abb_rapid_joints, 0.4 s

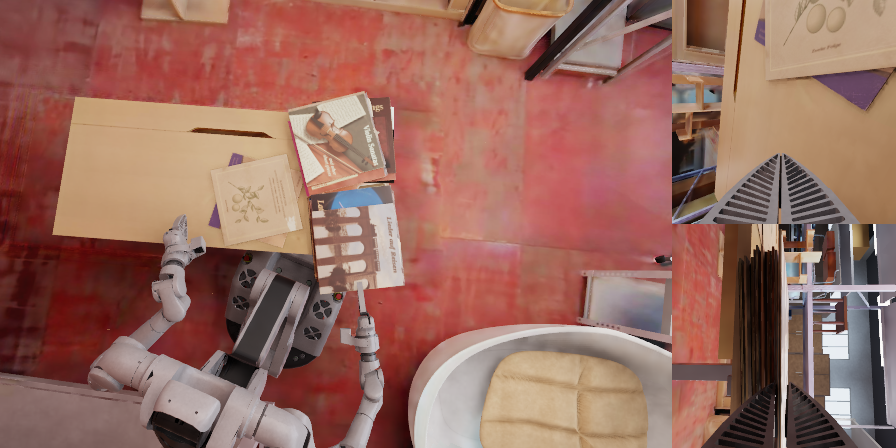R joints -113 -38 7 -86 -73 28 -47, 377 -292 64, 88 47 -3, 3 2 100, 10. L joints 109 26 9 -147 99 60 -65, 367 409 116, 62 44 -64, -52 -37 -77, 0. Camera 405 -189 1520, 11 5 -99, 37 -93 0
T_ROB_R: MoveAbsJ [-112.8,-37.9,7.1,-85.6,-73.4,28.4,-47.0], vmax, fine, tool0;
T_ROB_R: g_MoveTo 9.6;
T_ROB_L: MoveAbsJ [109.3,25.6,9.0,-146.8,98.6,60.1,-65.0], vmax, fine, tool0;
T_ROB_L: g_MoveTo 0.0;

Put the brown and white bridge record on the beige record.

T_ROB_R: MoveAbsJ [-114.1,-37.9,9.1,-88.3,-72.0,28.6,-46.1], vmax, fine, tool0;
T_ROB_R: g_MoveTo 0.0;
